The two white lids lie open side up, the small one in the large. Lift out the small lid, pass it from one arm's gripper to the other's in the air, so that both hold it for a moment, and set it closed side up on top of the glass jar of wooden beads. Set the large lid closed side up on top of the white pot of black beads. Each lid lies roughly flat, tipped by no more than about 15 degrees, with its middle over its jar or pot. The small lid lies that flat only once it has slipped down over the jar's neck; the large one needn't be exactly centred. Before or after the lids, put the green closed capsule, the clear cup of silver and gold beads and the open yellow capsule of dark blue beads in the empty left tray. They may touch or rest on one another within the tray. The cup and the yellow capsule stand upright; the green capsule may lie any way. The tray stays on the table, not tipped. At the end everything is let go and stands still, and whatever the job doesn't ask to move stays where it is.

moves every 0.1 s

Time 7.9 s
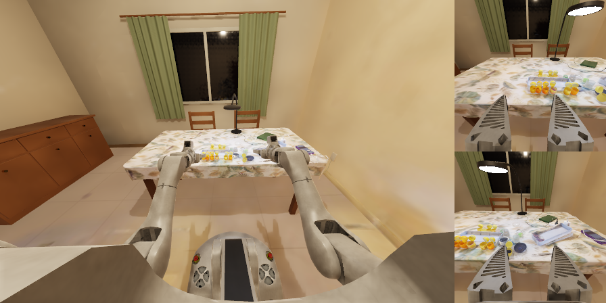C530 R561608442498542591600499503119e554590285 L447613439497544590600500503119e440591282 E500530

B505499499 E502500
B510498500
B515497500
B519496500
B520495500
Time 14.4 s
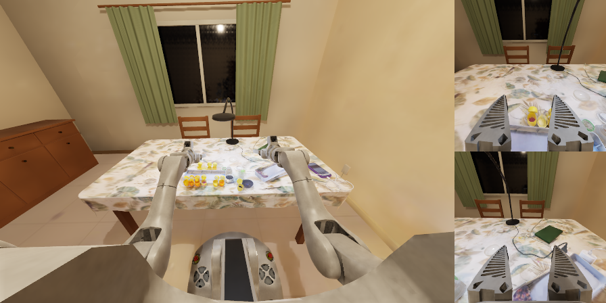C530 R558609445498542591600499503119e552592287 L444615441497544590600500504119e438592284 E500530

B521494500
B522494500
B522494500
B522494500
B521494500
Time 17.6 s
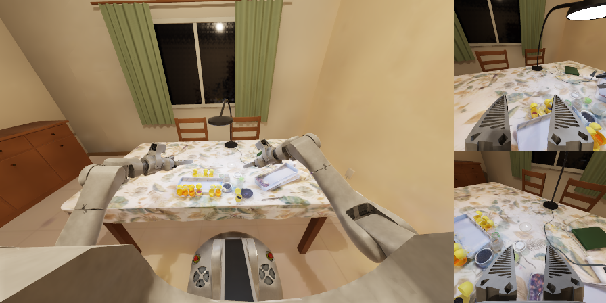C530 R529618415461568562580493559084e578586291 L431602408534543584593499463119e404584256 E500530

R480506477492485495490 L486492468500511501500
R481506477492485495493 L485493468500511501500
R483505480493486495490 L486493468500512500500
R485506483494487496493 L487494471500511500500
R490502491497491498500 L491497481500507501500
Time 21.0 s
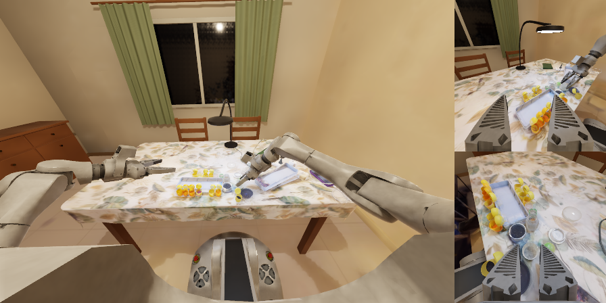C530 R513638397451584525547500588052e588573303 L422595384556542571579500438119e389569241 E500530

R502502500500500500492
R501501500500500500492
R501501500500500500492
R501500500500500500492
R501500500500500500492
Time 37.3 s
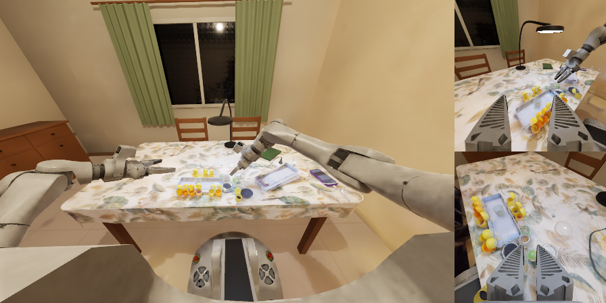C530 R504629409454584529552500585034e580562314 L422595384556542571579500438119e389569241 E500530

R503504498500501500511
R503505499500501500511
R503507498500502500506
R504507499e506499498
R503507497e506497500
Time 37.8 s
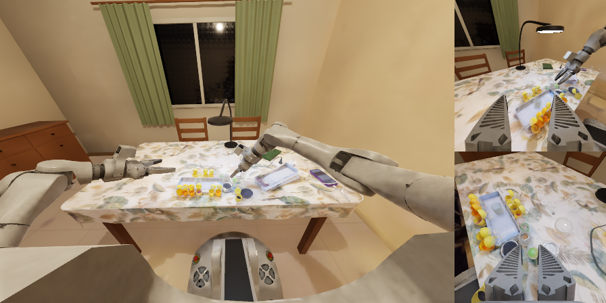C530 R505632408454584530554500584043e582563313 L422595384556542571579500438119e389569241 E500530

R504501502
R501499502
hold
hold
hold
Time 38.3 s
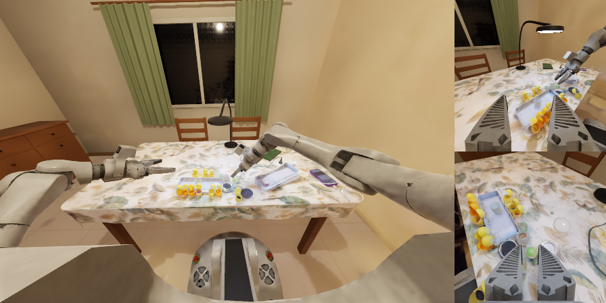C530 R506632409454584530554499584043e582563313 L422595384556542571579500438119e389569241 E500530

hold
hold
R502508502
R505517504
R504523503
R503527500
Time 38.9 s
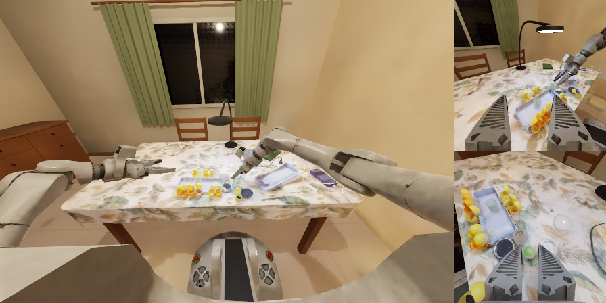C530 R506638410454584530554499584043e582564313 L422595384556542571579500438119e389569241 E500530

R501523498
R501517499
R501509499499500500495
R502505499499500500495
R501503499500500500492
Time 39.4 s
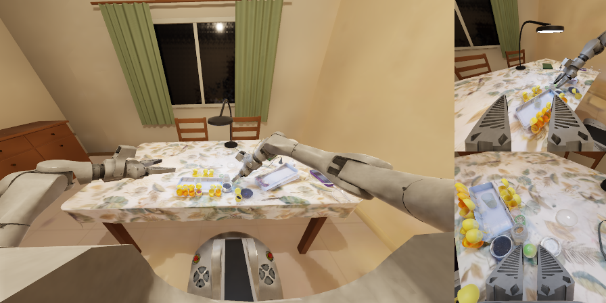C530 R506643410454584529554501584038e580566312 L422595384556542571579500438119e389569241 E500530

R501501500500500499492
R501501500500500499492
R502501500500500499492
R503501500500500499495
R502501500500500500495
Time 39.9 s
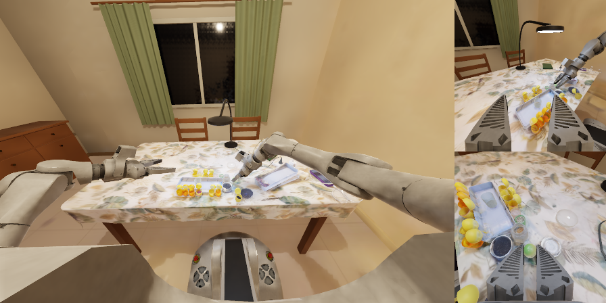C530 R506643410454584530554500584033e580565312 L422595384556542571579500438119e389569241 E500530

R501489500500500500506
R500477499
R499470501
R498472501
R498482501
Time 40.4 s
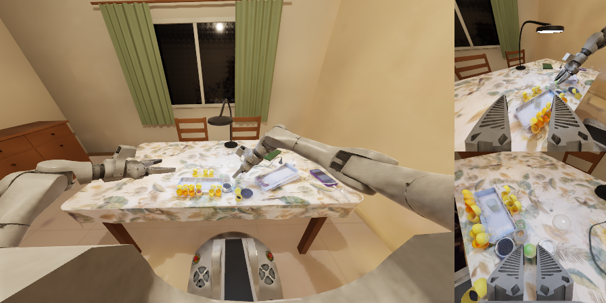C530 R507635410455584530554500584033e582563313 L422595384556542571579500438119e389569241 E500530

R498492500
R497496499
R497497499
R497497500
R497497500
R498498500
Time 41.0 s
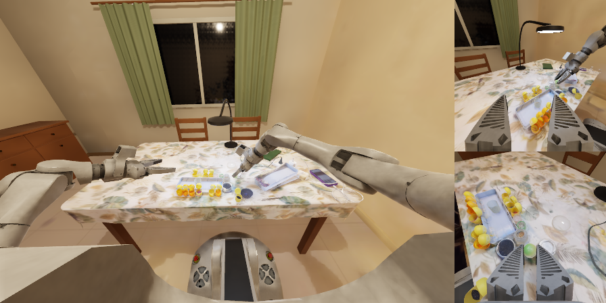C530 R507633410454584530554500584033e582562314 L422595384556542571579500438119e389569241 E500530

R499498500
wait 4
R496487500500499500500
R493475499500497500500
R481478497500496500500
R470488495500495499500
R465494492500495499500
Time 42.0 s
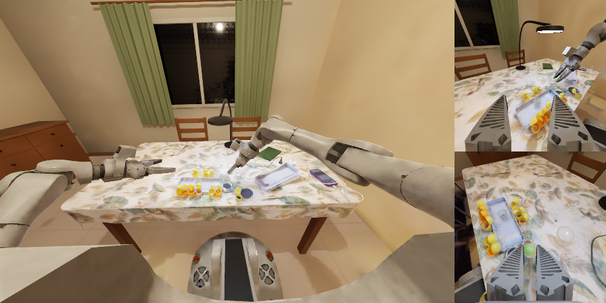C530 R497625408452584526549501587033e579558317 L422595384556542571579500438119e389569241 E500530

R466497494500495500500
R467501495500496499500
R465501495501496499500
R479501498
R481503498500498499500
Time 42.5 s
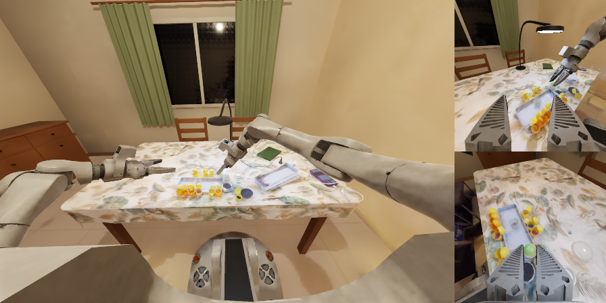C530 R482624404450583523543501590033e569557319 L422595384556542571579500438119e389569241 E500530

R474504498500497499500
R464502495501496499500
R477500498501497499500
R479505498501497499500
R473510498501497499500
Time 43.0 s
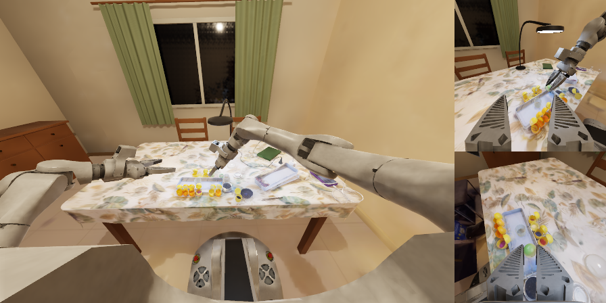C530 R469625402449584520539501592033e560556320 L422595384556542571579500438119e389569241 E500530

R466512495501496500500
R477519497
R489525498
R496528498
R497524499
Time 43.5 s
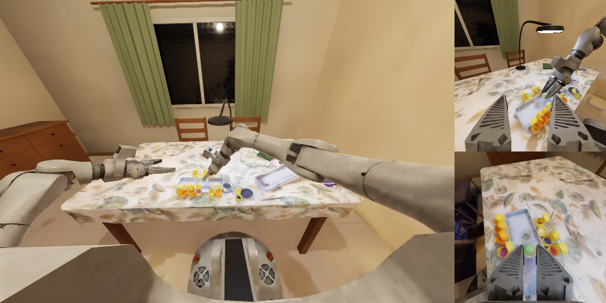C530 R460633400448583519536501593033e552558318 L422595384556542571579500438119e389569241 E500530

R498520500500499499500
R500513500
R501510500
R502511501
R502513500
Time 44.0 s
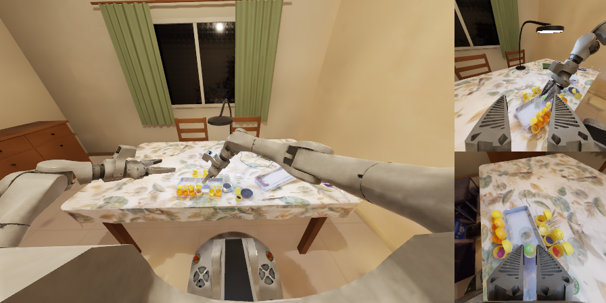C530 R459638401448583519535501593033e550559317 L422595384556542571579500438119e389569241 E500530

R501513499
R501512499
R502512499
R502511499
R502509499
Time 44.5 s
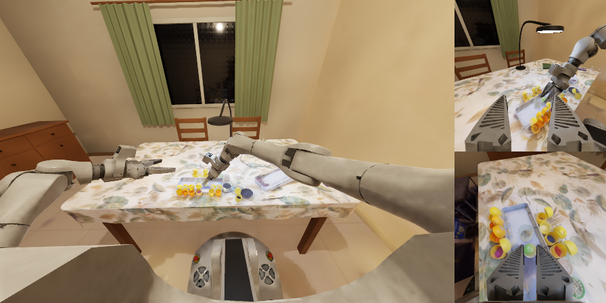C530 R459641400448583519535501593033e549560316 L422595384556542571579500438119e389569241 E500530

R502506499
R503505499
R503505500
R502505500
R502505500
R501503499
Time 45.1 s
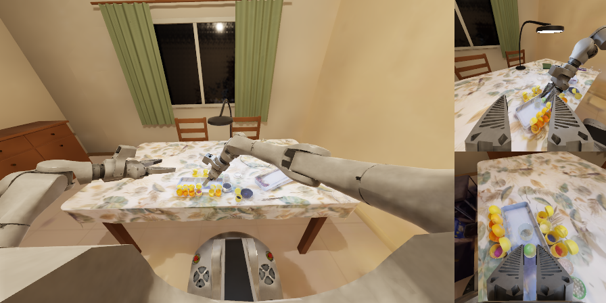C530 R459642400448583519535501594033e548560316 L422595384556542571579500438119e389569241 E500530

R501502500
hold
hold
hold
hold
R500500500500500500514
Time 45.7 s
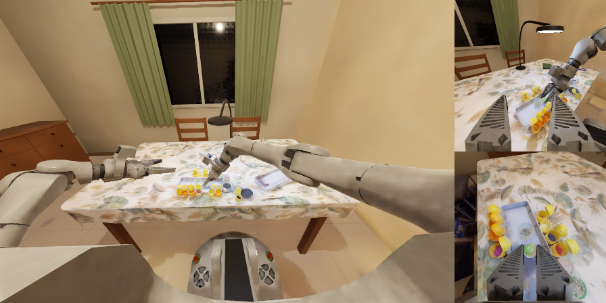C530 R460643400448584519535501594035e548560316 L422595384556542571579500438119e389569241 E500530

R500500500500500500511
R500500500500500500507
hold
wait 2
R500488500
R500475500
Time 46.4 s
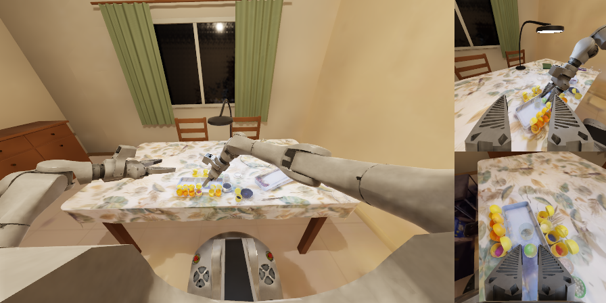C530 R460641400449584519535500594043e550560316 L422595384556542571579500438119e389569241 E500530

R506459498501503500500
R511451495501505501500
R523468488501508501500
R530486482501511502500
R531499477500511502500
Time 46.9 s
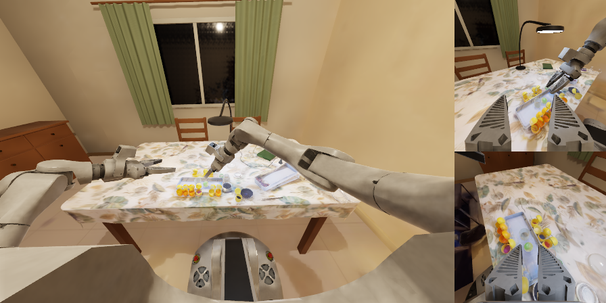C530 R468623397449581529547498588043e562564315 L422595384556542571579500438119e389569241 E500530

R531505474499511501500
R531507473500511501500
R529509473500510502500e533519480
R536504481501512502500
R536502482502512502500
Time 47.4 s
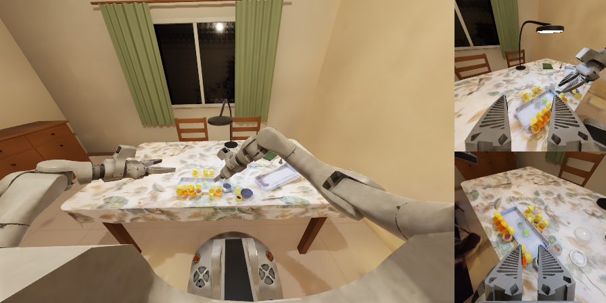C530 R483623388453578541564498577043e574576304 L422595384556542571579500438119e389569241 E500530

R531506478501510501500
R530507476501511501500
R532505476501512501500
R528507475500510502500e523514468
R525508479500509502500e529507471
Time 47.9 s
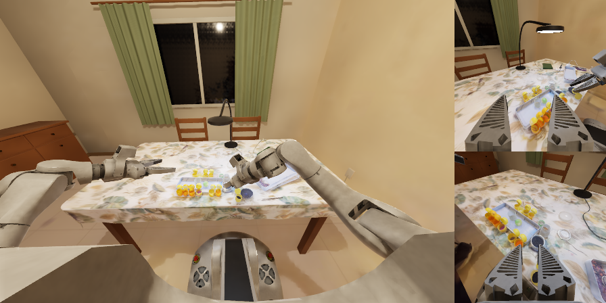C530 R498624379460576552578499562043e583586289 L422595384556542571579500438119e389569241 E500530

R525506485501509501500
R519505486501507501500
R514504488501506502500e523498483
R511503490500505501500e526493489
R510501495
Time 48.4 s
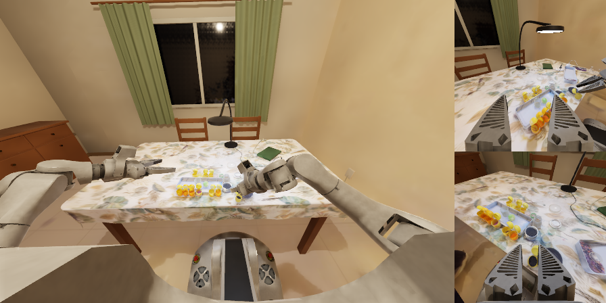C530 R506626374465574557585499553043e594586280 L422595384556542571579500438119e389569241 E500530

R507500497501502500500
R505501496
R506502496500502501500e514494495
R506501497500503501500e514493496
R506500497501503501500
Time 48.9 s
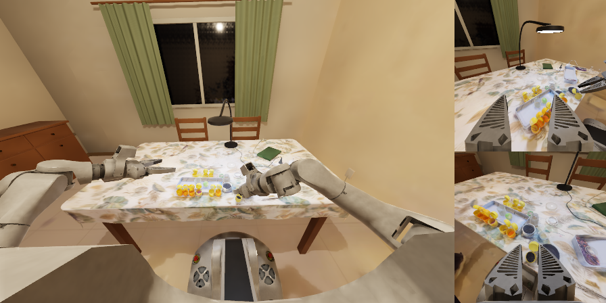C530 R509627372466574559587500550043e598585278 L422595384556542571579500438119e389569241 E500530

R505500497
R504502497
R502499500
R500498500
R500497501
R500497501
R500497501
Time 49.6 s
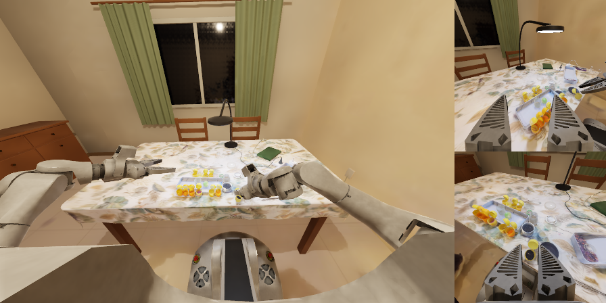C530 R510628371467573559587500549043e600585276 L422595384556542571579500438119e389569241 E500530

hold
hold
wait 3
R501508499500501500505
R502516497500501500505
R500520496
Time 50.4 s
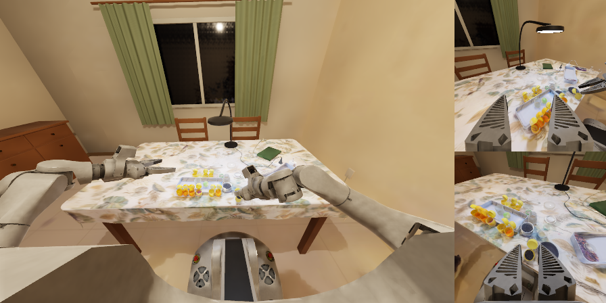C530 R511630372467573560588500548046e600585274 L422595384556542571579500438119e389569241 E500530

R500521496
R500519498
R500518498
R500515498
R500512498e495505493
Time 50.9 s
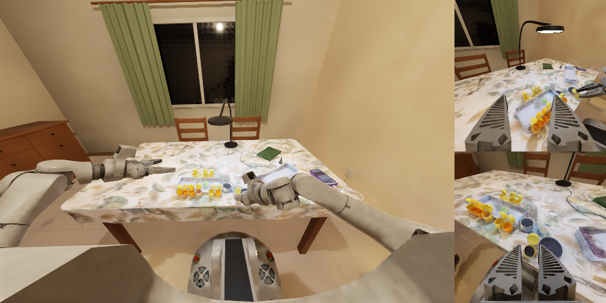C530 R511638371467573560588500548047e600586271 L422595384556542571579500438119e389569241 E500530

R500508498499500500495e495505495
R500505497499500500495
R500503499500500500492
R500502500500499500492
R500501500500499500492
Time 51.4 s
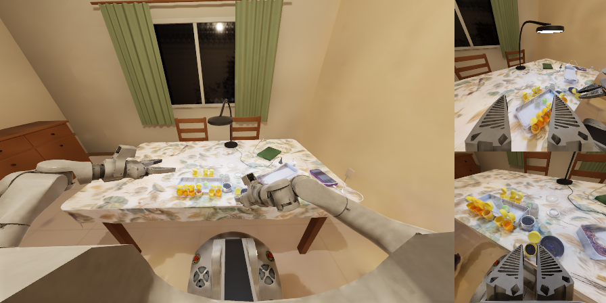C530 R510639370467573560588501548034e599587269 L422595384556542571579500438119e389569241 E500530

R501501501500500499492
R501500501500500499492
R500500500500500500492
R500501499500500500495
R499501499500500500495
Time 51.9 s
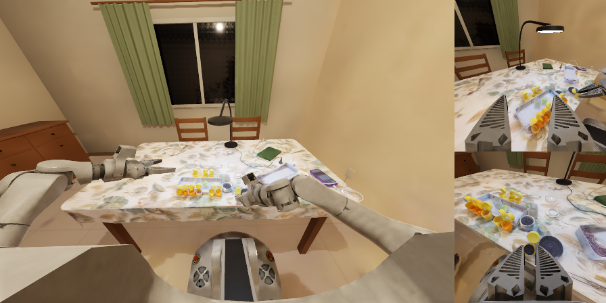C530 R511639371467573560588500548029e599587270 L422595384556542571579500438119e389569241 E500530

R499489499500500500506
R499477499
R499471502
R499473502
R500483502
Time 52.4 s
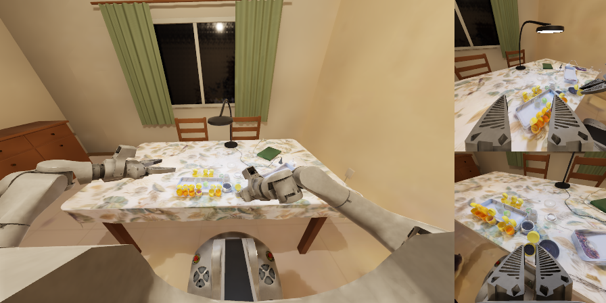C530 R511630371467573560588500548029e598586273 L422595384556542571579500438119e389569241 E500530

R500493502
R500498500
R500498500
R500498500
R500498500
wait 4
R499490500500495500500
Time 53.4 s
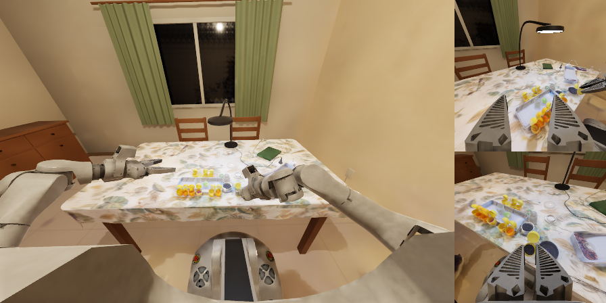C530 R511628370466573559587500549029e599585275 L422595384556542571579500438119e389569241 E500530

R498481501500490500500
R493478508500485500500
R487479513500482500500
R484486524502483499500e508472537
R478495526501483499500e503472538
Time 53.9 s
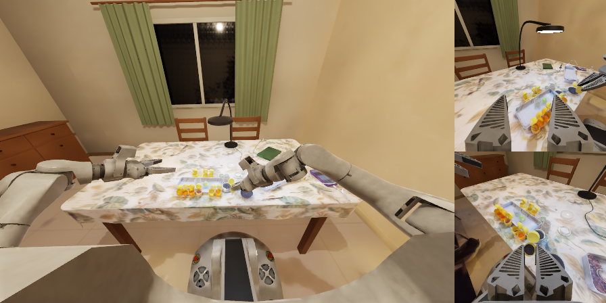C530 R503622373450574546569501572029e603576287 L422595384556542571579500438119e389569241 E500530

R486492526502490500500
R483491526502490500500
R474497523501485500500
R480493522501489501500e495480526
R480491524502489501500
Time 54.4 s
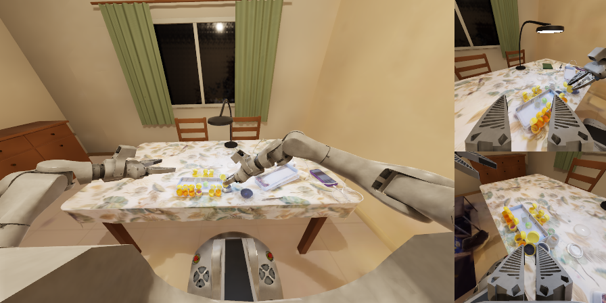C530 R493622382442574534552501586029e599567300 L422595384556542571579500438119e389569241 E500530

R476494528502486500500
R480492523502489501500
R478491523502488501500
R474497524501485500500
R478492522501489501500
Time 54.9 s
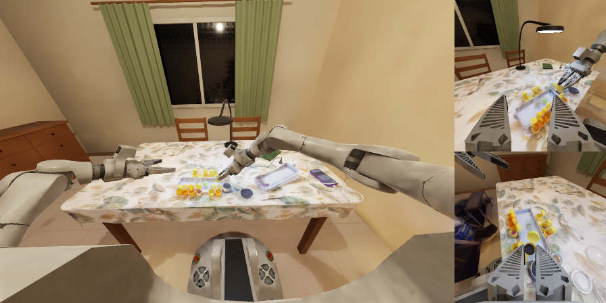C530 R482621392435573520531501595029e589559312 L422595384556542571579500438119e389569241 E500530

R477495521502488501500
R475506522501485500500
R477502519501488500500
R484510512502493500500
R491522506501495500500
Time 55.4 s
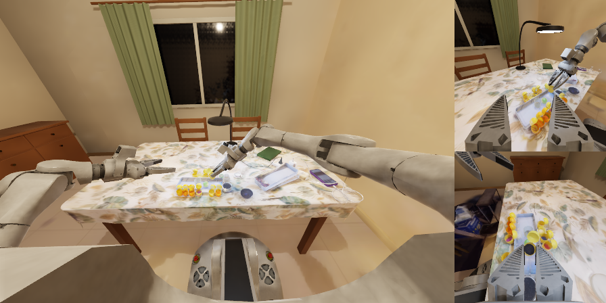C530 R473624400432573509514500599029e574555319 L422595384556542571579500438119e389569241 E500530

R494526502500496500500
R495524500500497500500
R496520499
R499518498
R500515496
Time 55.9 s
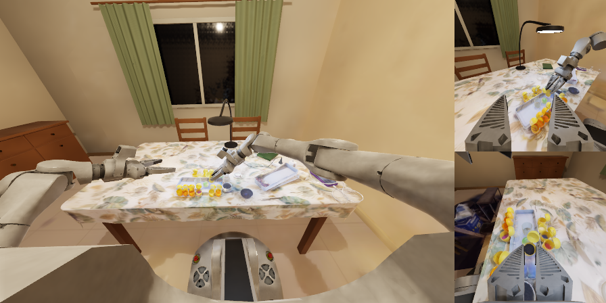C530 R471632401431572508511500599029e567558319 L422595384556542571579500438119e389569241 E500530

R501514496
R501513497e491505498
R501512497
R499511496
R500510497
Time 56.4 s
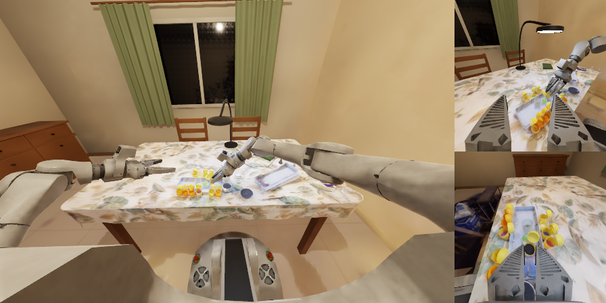C530 R471637401432573508511500599029e565560318 L422595384556542571579500438119e389569241 E500530

R501508498
R501506498
R501504497
R501504497
R501504497
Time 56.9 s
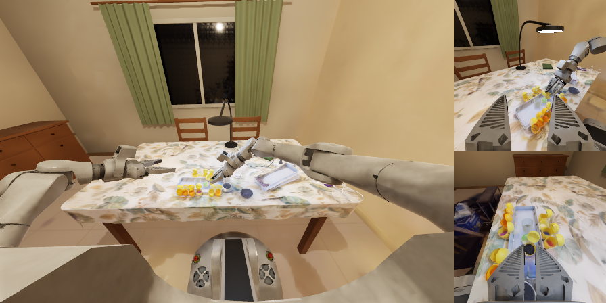C530 R471637401431572508511500599029e564560318 L422595384556542571579500438119e389569241 E500530

R501504498
R501503498
R500502499
hold
hold
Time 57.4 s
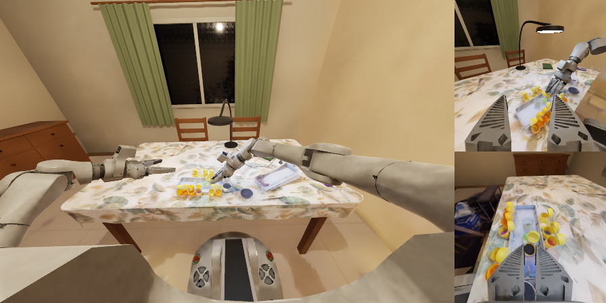C530 R471638400432573507511500599029e564561318 L422595384556542571579500438119e389569241 E500530

hold
hold
R500500500500499500519
R500500500500499500519
R500499501500500500511
hold
